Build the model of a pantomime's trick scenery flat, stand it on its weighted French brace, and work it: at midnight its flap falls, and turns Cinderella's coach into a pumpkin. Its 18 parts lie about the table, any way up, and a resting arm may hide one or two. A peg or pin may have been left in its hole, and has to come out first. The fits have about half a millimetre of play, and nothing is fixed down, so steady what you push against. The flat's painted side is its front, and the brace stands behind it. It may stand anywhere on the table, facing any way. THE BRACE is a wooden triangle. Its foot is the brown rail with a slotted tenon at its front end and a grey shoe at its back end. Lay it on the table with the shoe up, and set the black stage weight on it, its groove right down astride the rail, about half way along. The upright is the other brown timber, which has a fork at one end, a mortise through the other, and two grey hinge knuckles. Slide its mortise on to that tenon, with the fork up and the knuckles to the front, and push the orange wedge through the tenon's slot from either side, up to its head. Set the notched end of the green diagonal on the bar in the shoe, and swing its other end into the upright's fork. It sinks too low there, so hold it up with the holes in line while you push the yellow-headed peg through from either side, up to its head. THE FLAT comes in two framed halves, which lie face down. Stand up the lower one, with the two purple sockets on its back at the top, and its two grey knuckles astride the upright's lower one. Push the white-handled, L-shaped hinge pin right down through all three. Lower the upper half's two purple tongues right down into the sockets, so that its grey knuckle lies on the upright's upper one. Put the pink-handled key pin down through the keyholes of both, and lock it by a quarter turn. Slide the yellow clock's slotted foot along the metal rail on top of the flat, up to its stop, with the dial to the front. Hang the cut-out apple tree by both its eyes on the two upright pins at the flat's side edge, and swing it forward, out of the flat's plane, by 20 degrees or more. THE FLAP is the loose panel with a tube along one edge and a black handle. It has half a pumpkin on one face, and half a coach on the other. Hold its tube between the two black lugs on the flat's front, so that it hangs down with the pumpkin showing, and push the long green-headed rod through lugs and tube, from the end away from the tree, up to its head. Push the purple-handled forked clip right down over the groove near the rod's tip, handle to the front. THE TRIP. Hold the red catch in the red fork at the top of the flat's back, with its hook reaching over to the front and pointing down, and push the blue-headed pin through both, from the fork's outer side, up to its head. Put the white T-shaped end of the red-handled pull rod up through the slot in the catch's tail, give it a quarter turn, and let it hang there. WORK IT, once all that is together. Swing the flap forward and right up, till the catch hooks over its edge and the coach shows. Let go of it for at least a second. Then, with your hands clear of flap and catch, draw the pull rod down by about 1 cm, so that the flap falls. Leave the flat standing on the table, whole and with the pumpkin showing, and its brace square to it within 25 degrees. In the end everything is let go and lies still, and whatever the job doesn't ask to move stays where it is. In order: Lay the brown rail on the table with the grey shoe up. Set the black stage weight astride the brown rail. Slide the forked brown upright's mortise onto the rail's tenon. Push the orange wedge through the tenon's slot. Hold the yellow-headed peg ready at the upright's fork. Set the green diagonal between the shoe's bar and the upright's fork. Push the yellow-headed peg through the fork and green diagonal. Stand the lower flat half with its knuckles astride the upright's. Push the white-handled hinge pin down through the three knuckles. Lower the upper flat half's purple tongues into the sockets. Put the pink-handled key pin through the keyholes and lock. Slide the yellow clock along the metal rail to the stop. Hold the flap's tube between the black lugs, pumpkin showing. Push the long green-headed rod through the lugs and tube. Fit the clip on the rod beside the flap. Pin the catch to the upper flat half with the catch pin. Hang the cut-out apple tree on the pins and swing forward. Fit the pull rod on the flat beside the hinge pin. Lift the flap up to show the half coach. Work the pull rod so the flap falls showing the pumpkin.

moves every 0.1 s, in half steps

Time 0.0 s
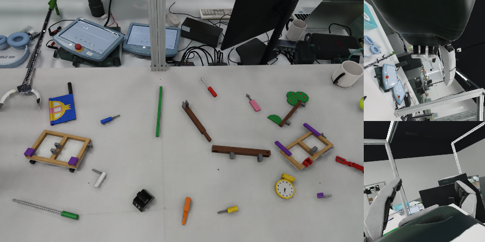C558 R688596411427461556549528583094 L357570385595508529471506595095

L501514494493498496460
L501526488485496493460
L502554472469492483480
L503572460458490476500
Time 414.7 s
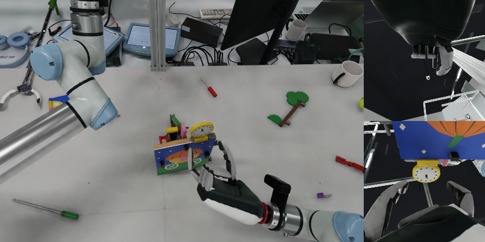C558 R522635318476450583404503474072 L449559441500501600501400501023

L543588538496528579500
L525624534486526569500
L511634531481524563500
L491644523475520554500
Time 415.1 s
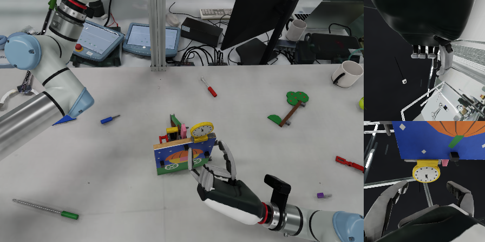C558 R522635318476450583404503474072 L454581447515512598544410505023

L480644516474518550500
L466646507472516543500
L459644501470516540500
L446644492467514536500
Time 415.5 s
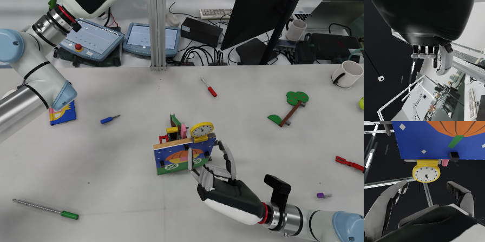C558 R522635318476450583404503474072 L450604448519532593566426512023

L439642488468512534500
L431636478466510531500
L424634472466508531500
L418626463465508529500
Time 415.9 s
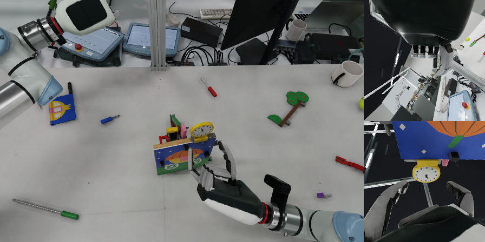C558 R522635318476450583404503474072 L437633443516557581582447522023

L415624458465506527500
L409616451464506525500
L406614444464504523500
L402604437463504520500
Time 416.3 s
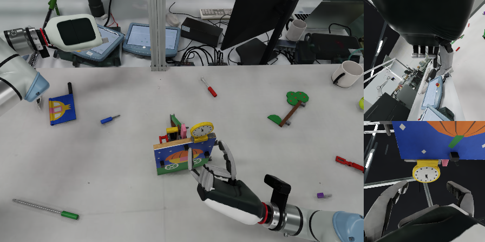C558 R522635318476450583404503474072 L422655433508576565590466528023

L401600430463504520500
L400590424461502520500
L399586420461502520500
L405572421463500516500
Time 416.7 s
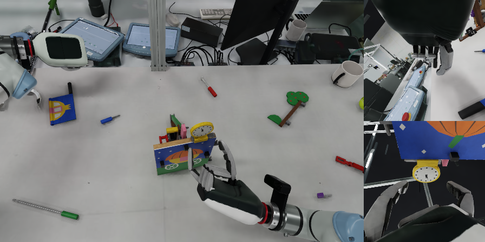C558 R522635318476450583404503474072 L404672419499590544594485532023

L413562425466500513500
L432542437475500511500
L444532448480500508500
L461518464487500505500
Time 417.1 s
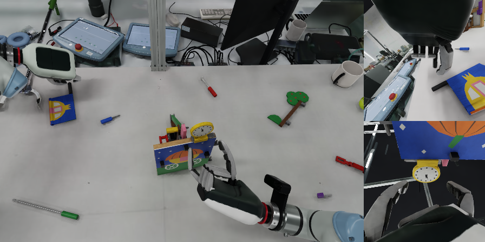C558 R522635318476450583404503474072 L393680407493596529594496533023

L469514474489498504500
L480506487493498503500
L489502495
L494496501
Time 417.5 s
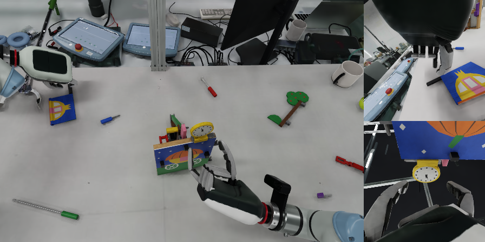C558 R522635318476450583404503474073 L390682404492597525594499534023

L497496503
L497496503
hold
L502496502
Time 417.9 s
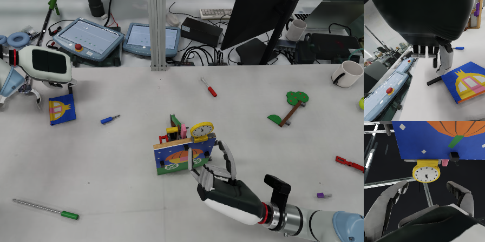C558 R522635318476450583404503474073 L390682405492597525594499534023

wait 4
L500510502
L499520504
L501530506500502500500
L503532507
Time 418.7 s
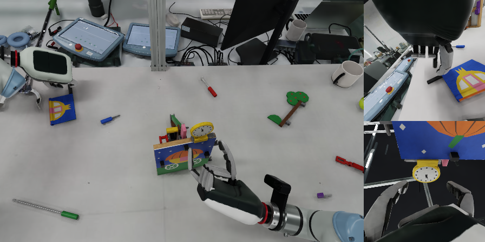C558 R522635318476450583404503474073 L389685406492597525594499534023

L503532507498504502500
L503532505
L503534503
L503536503
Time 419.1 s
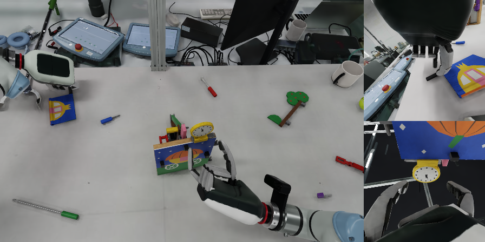C558 R522635318476450583404503474073 L389690407492597524595500533023

L502530502
L503522503
L504514501
L504514501
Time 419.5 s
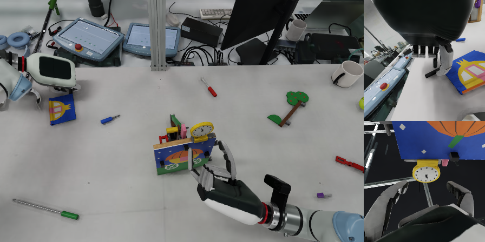C558 R522635318476450583404503474073 L389693408492597524595500533023

L504510499
L504506499
L504504499
L504504499
L502504498
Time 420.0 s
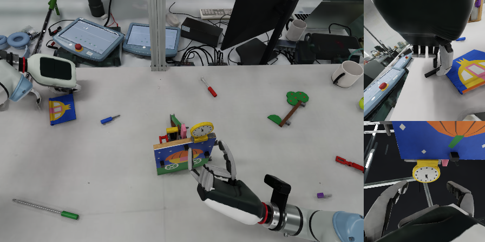C558 R522635318476450583404503474073 L389694408492597524595500533023

L502504498500500500495
L502504500500500500495
L502506500500500500488
L502508502500500500488
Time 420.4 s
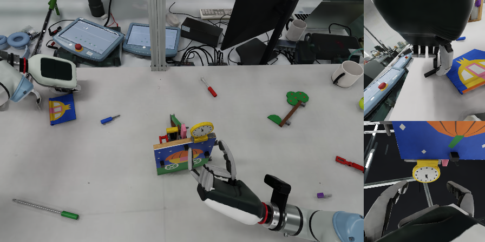C558 R522635318476450583404503474073 L389695408492597524595500533018

L503504503500500500485
L502502500500500500490
L500502498500500500491
L500502498500500500491
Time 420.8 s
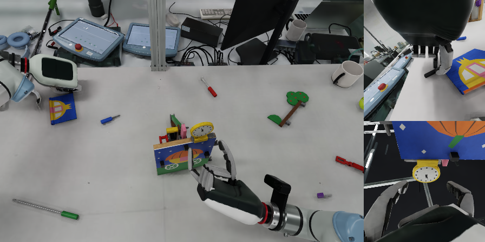C558 R522635318476450583404503474073 L390695408492597524595500532013

L497504497500500500491
L497504497
hold
hold
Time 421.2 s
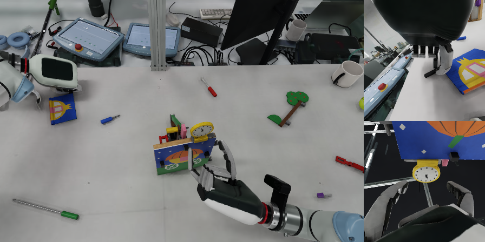C558 R522635318476450583404503474073 L390695408492597524595500532013

hold
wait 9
R487486503503502505460 L498482498
R476474507506504512460 L498464500
R452444512509512523469 L500438500
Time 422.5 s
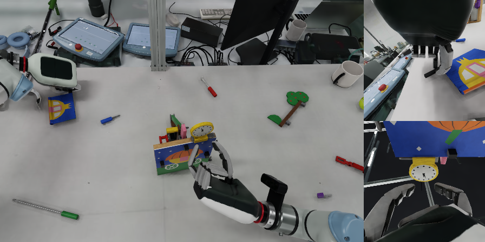C558 R519632319480447583403499476033 L390692407492597524595500532013

R439428515511516531488 L505424507
R429414515510522537495 L528432513505502495491
R431416515510522539500 L551446520508506492491
R432416511505526540500 L586450526514510485491
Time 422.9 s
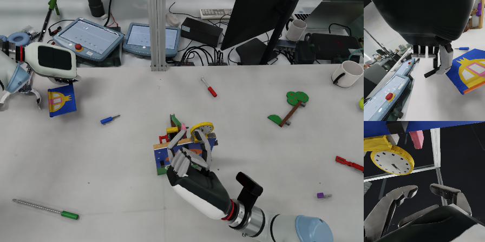C558 R507617321504440580403478488024 L396681410496596527595496530013

R434418512503528540500 L613446526515514481491
R442432509500526535500 L640432524517516477491
R449444509499522531500 L642430518517516477491
R466464505497514522500 L650418509518518475491
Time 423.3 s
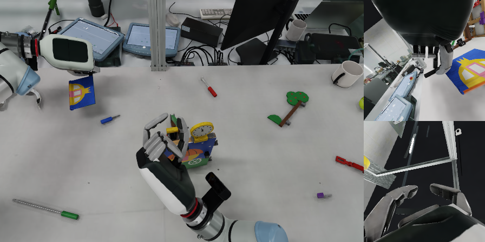C558 R496606323528443577409458502024 L419670413511592537596480520013

R477474501496510516500 L645418504516518473491
R492488500499506506500 L643412492514518473491
R494494501 L640410487514518473491
L639406476514518474491
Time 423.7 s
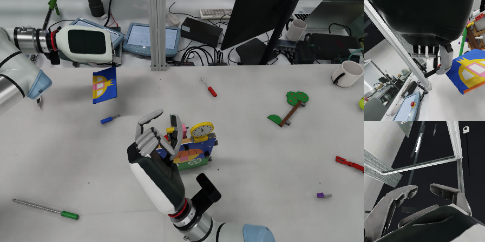C558 R495604323534446577411454506024 L444655412531585542593463507013

L632408471512520474491
L632400460513520472491
L625398455511520472491
L620394443511520472491
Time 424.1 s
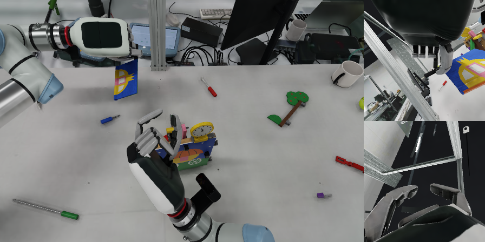C558 R494604323534446577411454506024 L465640406548576543586449494013

L610398439508522473491
L606394430509524471491
L601396427508522473491
L597388417509524471491
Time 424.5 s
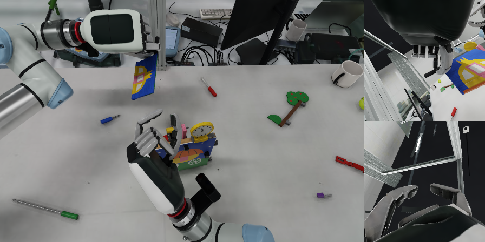C558 R494604323534446577411454506024 L486620392568563538573435479013

L589390414506524473491
L579390407504526472491
L574388402504524472491
L561396405506524475491
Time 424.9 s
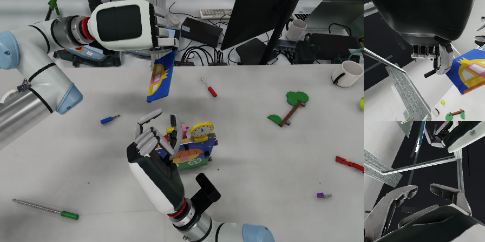C558 R494604323534446577411454506024 L499601375583549528556424467013

L551406411505522477491
L534430430504518482491
L528438441502514484491
L518456459502510490491
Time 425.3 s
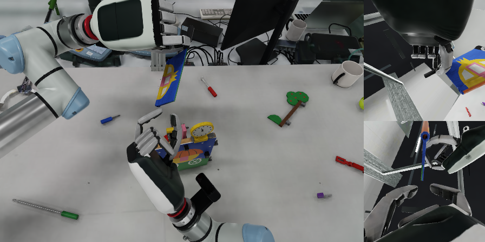C558 R494604323534446577411454506024 L505589363590539520544419460013

L514464464502508492491
L508480481501506496491
L505486489
L502494498
